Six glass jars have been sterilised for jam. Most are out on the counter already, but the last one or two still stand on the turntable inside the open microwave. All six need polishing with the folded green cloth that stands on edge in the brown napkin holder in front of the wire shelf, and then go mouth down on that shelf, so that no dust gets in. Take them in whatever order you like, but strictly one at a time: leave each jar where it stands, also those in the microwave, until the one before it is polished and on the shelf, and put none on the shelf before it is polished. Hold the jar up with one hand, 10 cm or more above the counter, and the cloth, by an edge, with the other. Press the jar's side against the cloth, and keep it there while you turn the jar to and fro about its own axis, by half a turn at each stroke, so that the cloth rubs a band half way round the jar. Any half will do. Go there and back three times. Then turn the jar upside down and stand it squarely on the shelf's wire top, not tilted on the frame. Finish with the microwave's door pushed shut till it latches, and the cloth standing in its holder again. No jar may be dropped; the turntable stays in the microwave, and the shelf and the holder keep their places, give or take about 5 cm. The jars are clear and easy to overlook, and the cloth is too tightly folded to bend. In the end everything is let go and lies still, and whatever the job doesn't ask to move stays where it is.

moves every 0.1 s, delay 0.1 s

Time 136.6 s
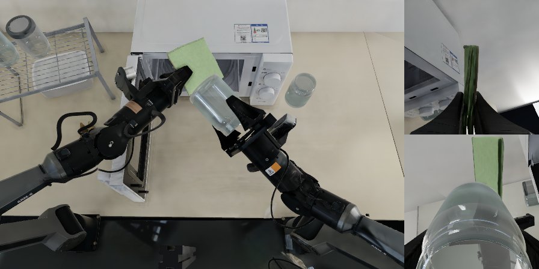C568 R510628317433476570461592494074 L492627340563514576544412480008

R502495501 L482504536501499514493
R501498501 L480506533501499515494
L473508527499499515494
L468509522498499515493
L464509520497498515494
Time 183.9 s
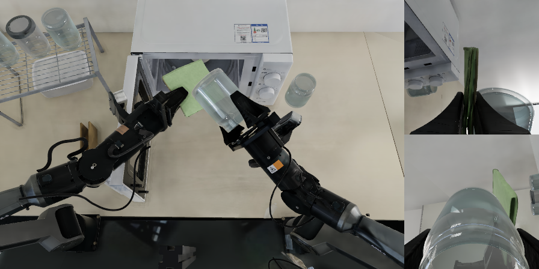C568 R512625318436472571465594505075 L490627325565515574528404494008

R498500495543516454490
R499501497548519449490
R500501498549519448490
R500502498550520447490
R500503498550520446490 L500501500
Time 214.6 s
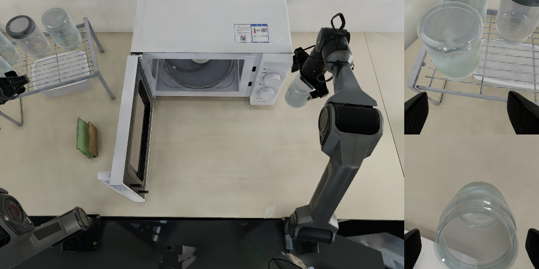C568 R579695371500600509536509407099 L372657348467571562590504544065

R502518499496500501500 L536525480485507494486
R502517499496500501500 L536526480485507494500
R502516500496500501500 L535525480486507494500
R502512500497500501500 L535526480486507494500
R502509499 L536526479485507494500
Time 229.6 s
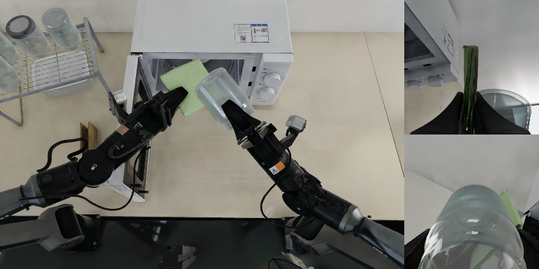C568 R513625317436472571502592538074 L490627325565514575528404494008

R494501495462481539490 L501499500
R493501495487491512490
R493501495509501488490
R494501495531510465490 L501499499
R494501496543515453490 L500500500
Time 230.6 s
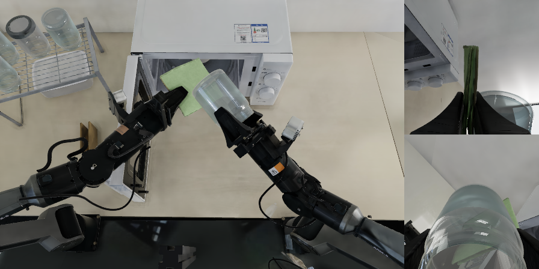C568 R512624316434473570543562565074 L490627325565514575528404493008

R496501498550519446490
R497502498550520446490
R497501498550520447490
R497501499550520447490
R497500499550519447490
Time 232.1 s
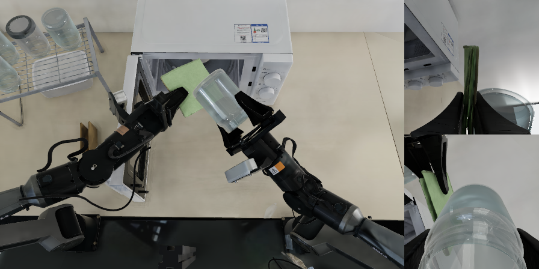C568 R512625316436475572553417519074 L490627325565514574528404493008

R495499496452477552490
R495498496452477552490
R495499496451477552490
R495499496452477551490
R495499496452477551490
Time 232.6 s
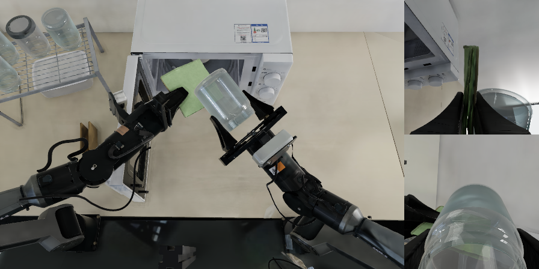C568 R512625316435474572574503568074 L490627325565514574528404493008

R494499496452477551490
R494499496453478551490
R494499496453477551490
R494499496453477551490 L500499500
R494500496452477551490
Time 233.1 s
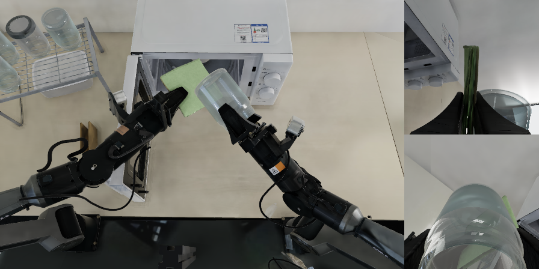C568 R513625317436472571518585549074 L490627325565514575528404494008

R494500496458479544490
R493500496463481538490
R493501496487491512490
R493501495510501488490
R493500495531510465490
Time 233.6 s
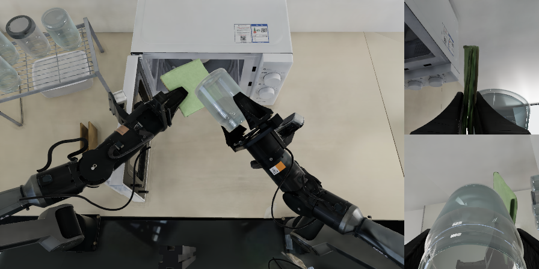C568 R513625317436471572464593505074 L490627325565514575528404493008

R494500496543515453490
R495501497548518448490
R495501497549519446490
R496501498550520446490 L500501500
R496501498550520446490
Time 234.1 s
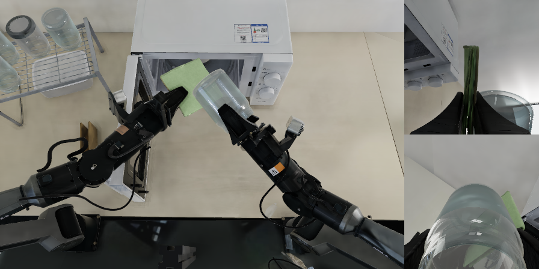C568 R512624316434472570529576558074 L490627325565514575528404493008

R496501498550520446490
R496501498550519447490
R497501499550520447490
R497500498550519448490
R497500499550520446490
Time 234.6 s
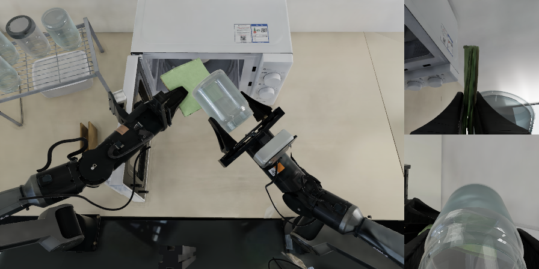C568 R511624315434474570575488565074 L490627325565514575528404493008

R497500499550520447490
R497499499550520447490 L500500500
R497499498550519447490
R497498499545517453490
R497499499539515459490
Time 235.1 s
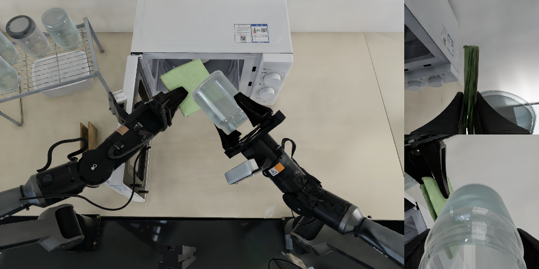C568 R511625315435475571544411509074 L490627325565514575528404493008

R497498499525509474490
R498498499513504487490
R497499498505500495490
R498499499502499498490
R497499498
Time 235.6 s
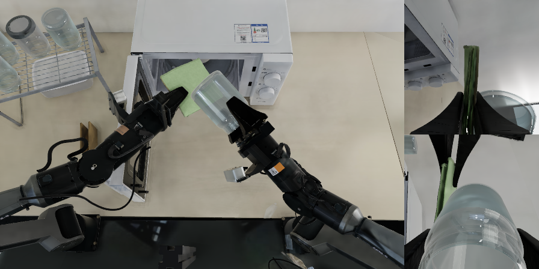C568 R511625315435474572517403480074 L490627325565514575528404493008

R497499498
R497499498
R498499499
R498499499
R498499499
R498499499
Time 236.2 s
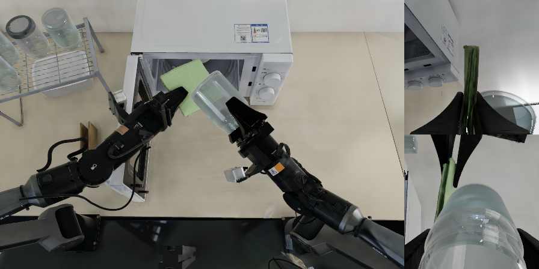C568 R511625315435474571515403479074 L490627325565514575528404493008

hold
R499499500489496511490 L500499500
R500499500478491522490
R500500500465486536490
R500500500456482545490
R500500500453481550490
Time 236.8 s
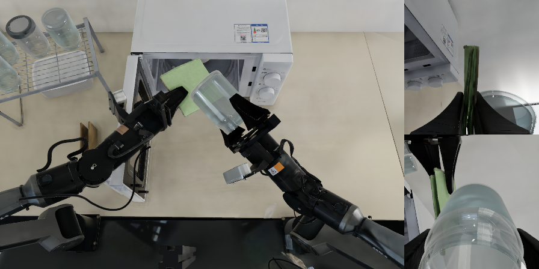C568 R510625315434475571541409506074 L490627325565514575528404493008

R501500500451480552490 L500501500
R501500500451480552490
R501500500450480552490
R500501500450480552490
R500501500450480552490
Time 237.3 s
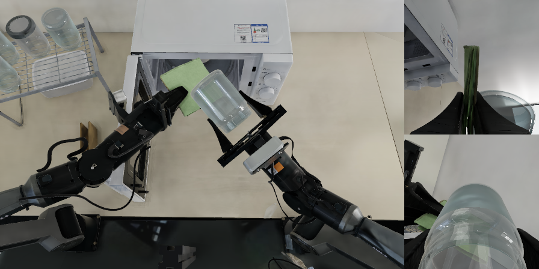C568 R511624315433475570574481564074 L490626325565514575528404493008

R500501500450480552490
R500501500450480552490
R500501500451480552490 L500500500
R500502499450479552490
R500501499451480551490
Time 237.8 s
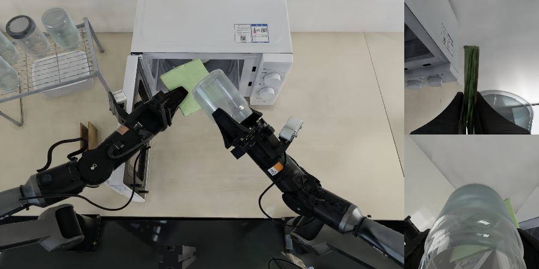C568 R511624316434473570533573560074 L490627325565514575527404494008

R500502499450479551490 L500499500
R500503499456482545490
R500503500461484539490
R500503499476490523490
R500503499488495511490
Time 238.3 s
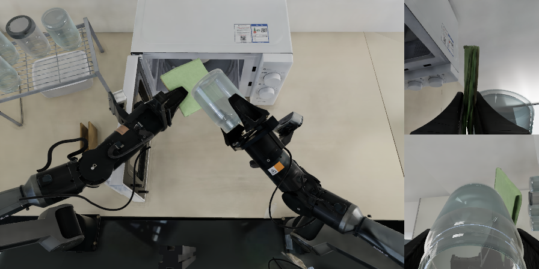C568 R512625317435471570464593505074 L490627325565514575528404493008

R500503499496498503490 L497510501
R500503499 L494522502
R500503499 L495529510499500501493
L496531518499499505493
R502497499 L501524531499499509493
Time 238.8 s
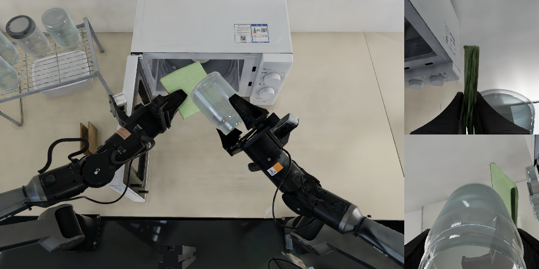C568 R511627316433475570460591495074 L490630326566512574526404492008

R502494499 L505521540499499513493
R502491499503501502490 L507519540498499514493
R502490500503501502490 L504511539498500514493
R502491500503501502490 L501505539498501513493
R502492501502501503490 L499500539499502513493
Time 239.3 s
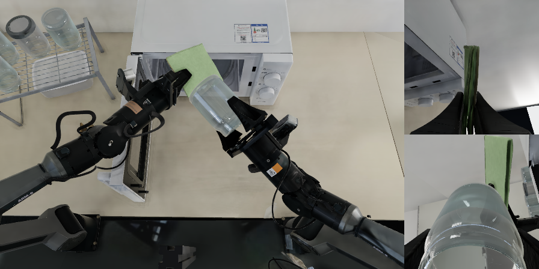C568 R511628316433476570462592495074 L492630341564519574538408491008

R502493501 L487499533498502514493
R501495500 L476500528497501516493
R500498500 L468500524496501517493
L477507517495500512493
L474510511495499512494
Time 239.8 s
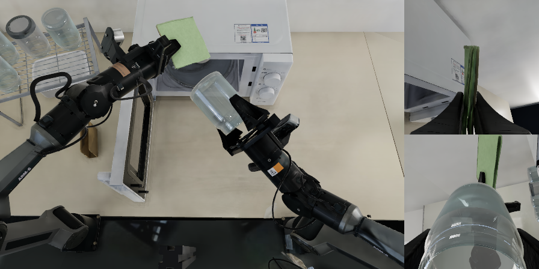C568 R511626316434473570459591497074 L485622353562528573552415488008

L468510508494498512493
L461507507494498514493
L469506505496498510493
L468503500496498510494
L464503498496497510493
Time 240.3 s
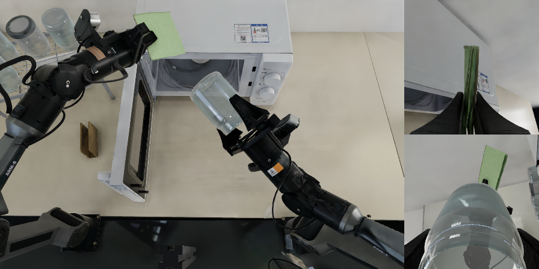C568 R511626316434473570459591497074 L473620356556539573563423492008

L458503496495497512493
L468504498496497509493
L468506496496497509493
L464507495495497510493
L457507493494496512494
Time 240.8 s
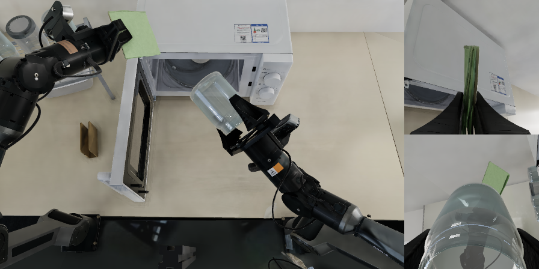C568 R511626316434473570459591497074 L460617354549548573573431497008

L468507495495497510493
L468510493495497510493
L464513492494497511493
L458514489493496512493
L469512492494497509493
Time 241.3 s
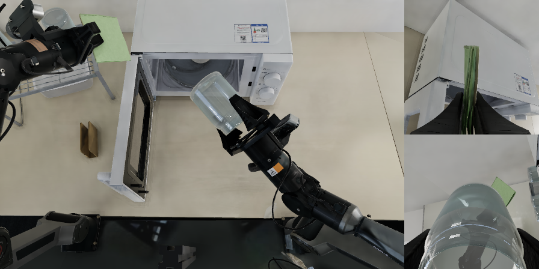C568 R511626316434473570459591497074 L445616351538557573582443503008

L471518491493497509493
L468525490491497511493
L463530488490497512493
L472527491491498509493
L477533491490499508493
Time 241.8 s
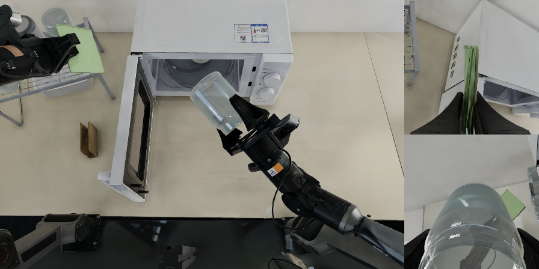C568 R511626316434473570459591497074 L431620347525566570589456510008

L478540490488499508494
L476547488486499510493
L481539490489499507493
L483540490489500507494
L483543489488500507493
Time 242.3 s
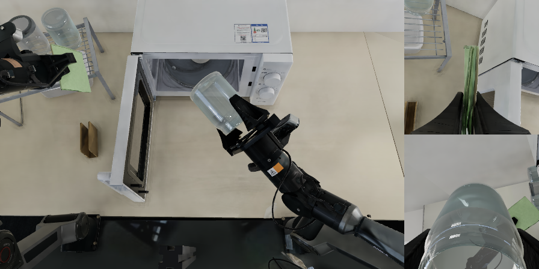C568 R511626316434473570459591497074 L423631343516577562594468515008

L481549487486500508494
L485540489488500506493
L486540488487500506493
L486544487486501506494
L485552485483501507493
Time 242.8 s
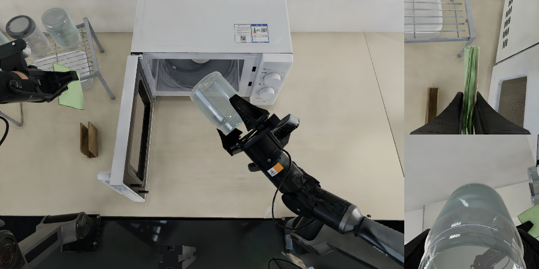C568 R511626316434473570459591497074 L418643339509585552596480517008

L485556484481501507494
L485557484480501507493
L489546488483501505493
L491543489484501504494
L492543489484502504493
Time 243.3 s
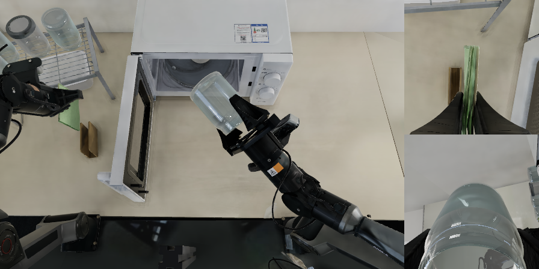C568 R511626316434473570459591497074 L412658334500593536598493518008

L494544489485502503494
L496542490486502503493
L499539493490501501494
L500537496494500500494
L500535497496500500494
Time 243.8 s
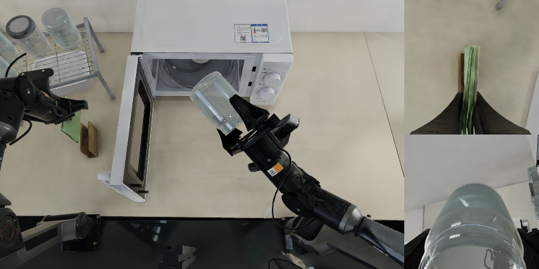C568 R511626316434473570459591497074 L410669332497597524599499516008

L501533497496500500493
L501530497496500500493
L501524496496500499494
L500522496496499499494
L500521495496499499494
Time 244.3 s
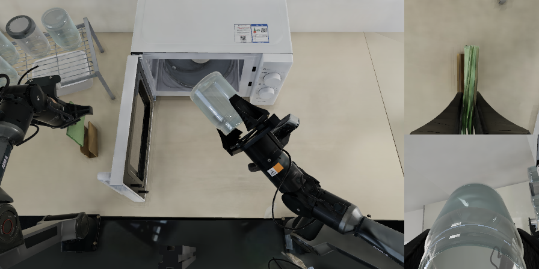C568 R511626316434473570459591497074 L410676332496597524599500515008

L501523495496499499493
L501524495496499499493
L500524495496499499494
L501521495496499499494
L501518494496499499494
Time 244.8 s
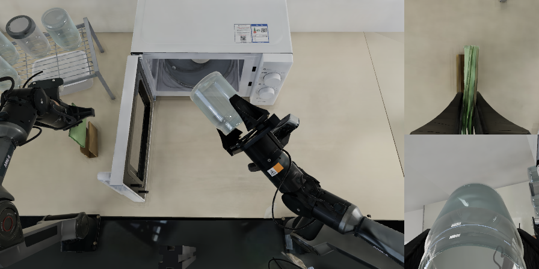C568 R511626316434473570459591497074 L410679332496597524599500515008

L501516494496499499494
L501515494496499499494
L501515494496499499494
L501515494496499499494
L501512495496499499494
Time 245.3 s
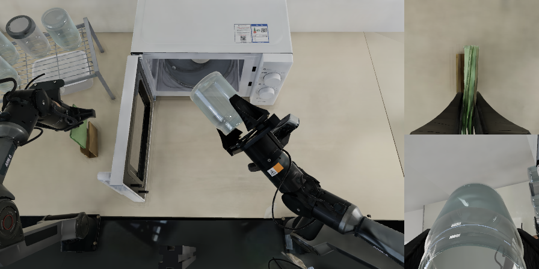C568 R511626316434473570459591497074 L410681332496597523599500515008

L500507497
L500503499
hold
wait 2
L500511500
L500523500
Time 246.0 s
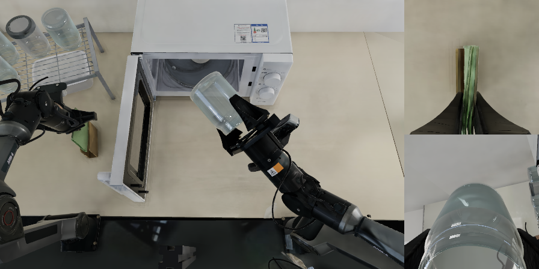C568 R511626316434473570459591497074 L410684331496598520599500516008

L500529500
L500530501
L500523502
L500517503
L500510502
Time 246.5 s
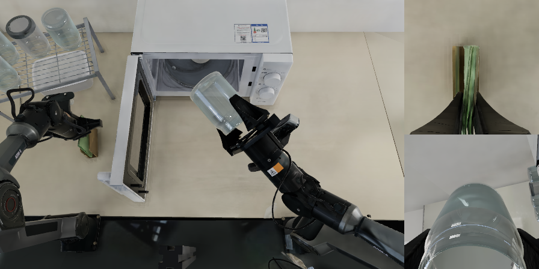C568 R511626316434473570459591497074 L410695331497598519599500516008

L500506501
L500503501501500500530
L500501501501500500530
L500500500500500500520
hold
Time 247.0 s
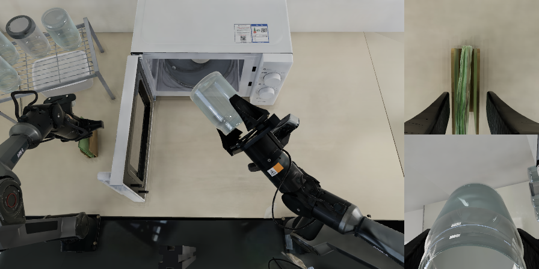C568 R511626316434473570459591497074 L410697331497598520599500516035

hold
hold
hold
L500486499
L500471499
L502459500502499499500
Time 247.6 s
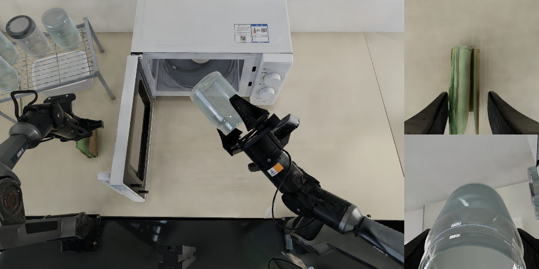C568 R511626316434473570459591497074 L410696331497598520599500516036

L503451501505498497500
L509445501509496493540
L515440502511495489540
L521435502513494487540
L526433501514495485529
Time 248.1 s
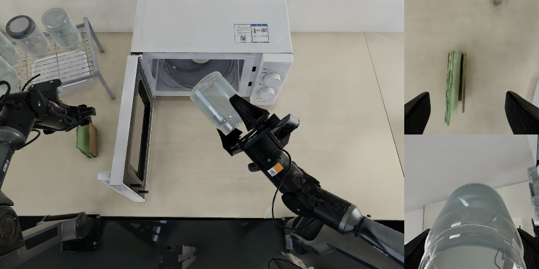C568 R511626316434473570459591497074 L413676332503596528598491520077

L532435500514495484516
L536437499513496483505
L543442497512497482500
L551446495511500481500
L557451493508502480500
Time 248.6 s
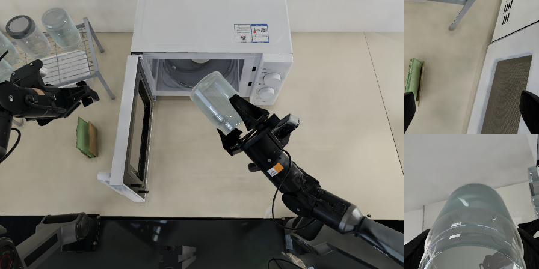C568 R511626316434473570459591497074 L426652333520587545591467523099

L560455491506503480500
L554461489503504482500
L547466488502504484500
L542470488501505486500
L529478490501504490500
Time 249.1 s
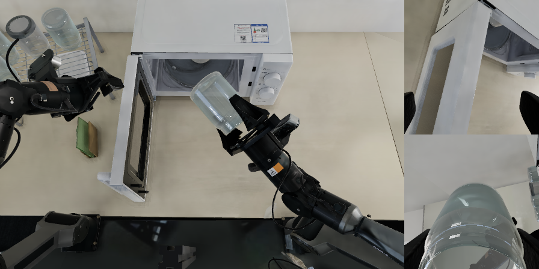C568 R511626316434473570459591497074 L447637331541577548581445518099

L528478489501504490500
L532477488500505489500
L538474487499506488500
L528479490499505491500
L529481490498505490500
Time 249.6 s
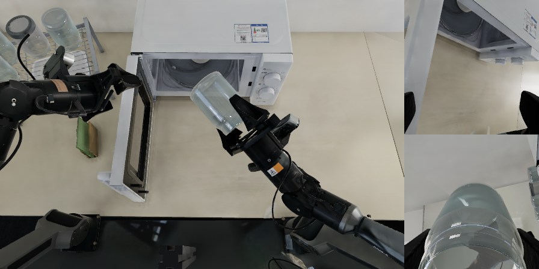C568 R511626316434473570459591497074 L460629327554571545574434514099

L533481489497506489500
L539478487496507488500
L529482491498505491500
L529482491497506490500
L533481490496507488500
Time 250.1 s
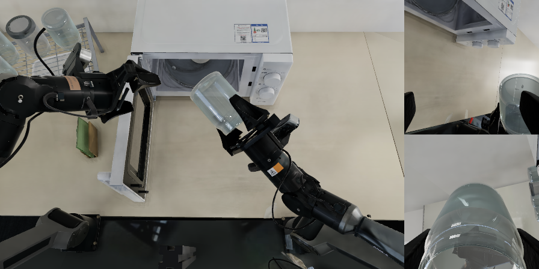C568 R511626316434473570459591497074 L472623323566566537566426513099

L539478489496507486500
L543478489495508485500
L544479490494508485500
L537482492495507487500
L535491497496505490500
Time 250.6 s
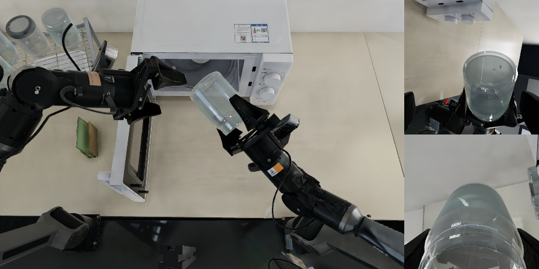C568 R511626316434473570459591497074 L487618319579556524555417514099

L535498501497504492500
L534504504499502494500
L530506506500501496500
L521503505501500497500
L517503504
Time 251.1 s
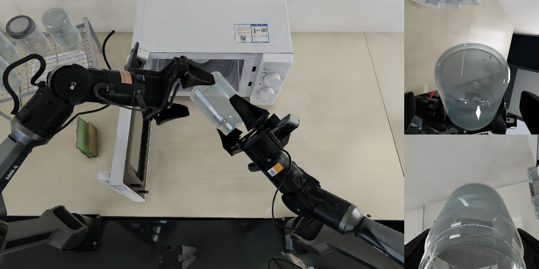C568 R511626316434473570459591497074 L500620319584552518549414515099

L515503503
L513503503
L510502503
L509502502
L509502502
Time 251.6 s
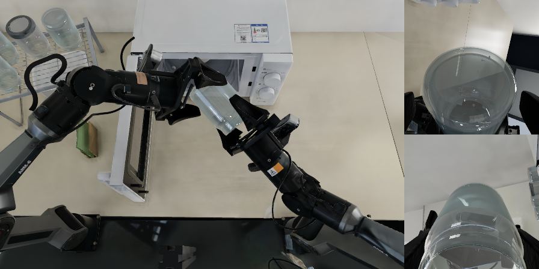C568 R511626316434473570459591497074 L505622320584551518549414516099

L509502502
L508502502
L508501502
L505500502
L503498501
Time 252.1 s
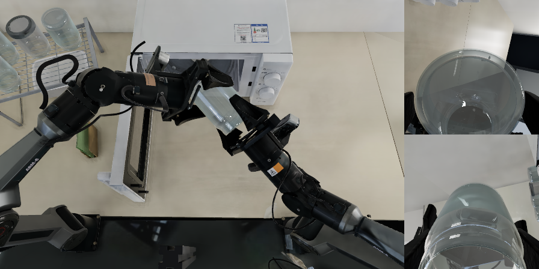C568 R511626316434473570459591497074 L508624321584551518549414516099

L502497501
L501497500
L501497500
L501497500502500499492
L501497500502500499492
L500498500501500499495
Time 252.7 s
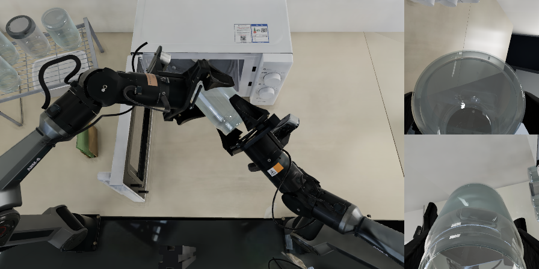C568 R511626316434473570459591497074 L509624321584550518548414516094

hold
hold
hold
L500498499500500500460
L500498500500500500460
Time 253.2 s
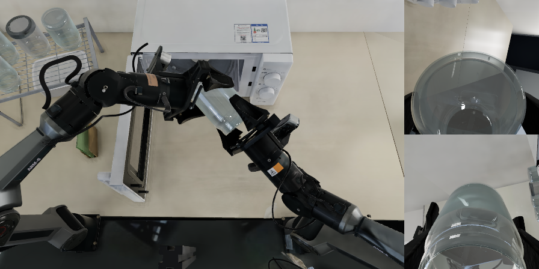C568 R511626316434473570459591497074 L509625321584550519548414515083

L500498500500500500460
L500498499500500500460
L500498499500500500460
L500498500500500500460
hold
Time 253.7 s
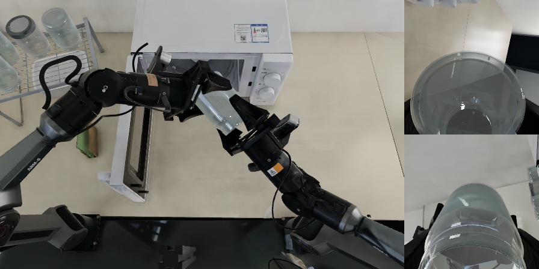C568 R511626316434473570459591497074 L509624321584550519548414515075

hold
hold
hold
hold
R501501500500500500526
R501501500500500500526
